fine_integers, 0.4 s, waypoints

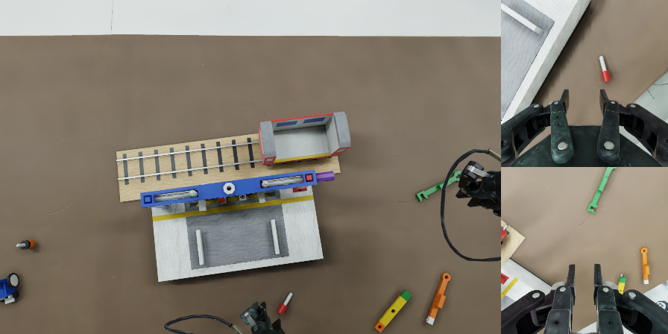R 495 -384 260, -1 0 -100, -64 -77 1, 20. L 254 -33 107, 22 -6 -97, -75 -65 -12, 45. Camera 454 15 873, 15 -1 -99, 0 -100 1
49463,-38402,25953,29506,-10634,-59,2008,25378,-3316,10711,-28039,12951,-3490,4486

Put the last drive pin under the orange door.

49453,-38381,25937,29519,-10628,-89,1970,23368,-6339,6859,-30343,9280,-1854,4537
